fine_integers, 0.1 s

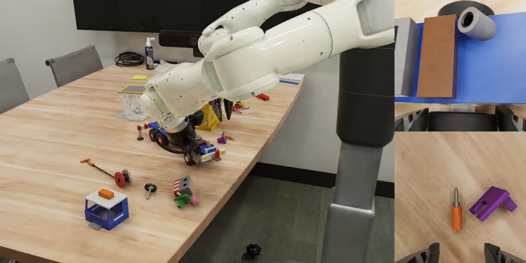R 410 -153 71, -21 15 -97, 57 82 1, 26. L 436 90 29, -9 -51 -86, -82 53 -23, 46. Camera 47 1043 529, 33 -86 -38, -93 -36 -1
41011,-15273,7093,-8674,-27573,-1222,2650,43605,8999,2940,12508,-24507,6096,4633

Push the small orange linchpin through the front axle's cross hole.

40884,-15261,6156,-8666,-27594,-1178,2618,43620,9002,2943,12534,-24513,6083,3376
